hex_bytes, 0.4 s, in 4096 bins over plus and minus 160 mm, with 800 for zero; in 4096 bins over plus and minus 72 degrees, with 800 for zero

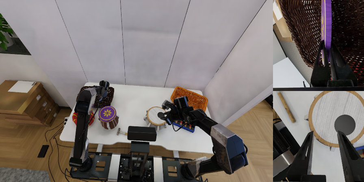R 189 692 383, -50 77 40, 63 0 78, 39. L -346 822 635, -63 68 38, 58 74 -34, 7. Camera 928, 2 76 65, 100 -2 0

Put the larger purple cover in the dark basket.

8008008008008008009738008008007F68047FC724
